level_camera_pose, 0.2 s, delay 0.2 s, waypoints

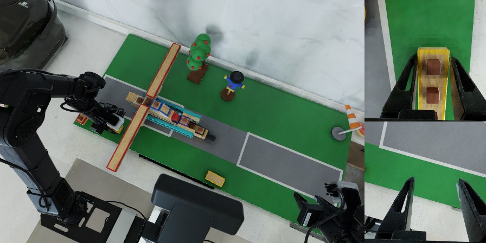R 328 538 -46, 8 85 52, 99 0 -15, 49. L -241 689 185, 35 91 -21, -45 -3 -89, 31. Camera 740, 0 96 29, 100 0 0
R582634238508585552599500485049 L440672296535591479455497411031

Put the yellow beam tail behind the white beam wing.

R582634239507585552599501485049 L442658299535592482455499411000
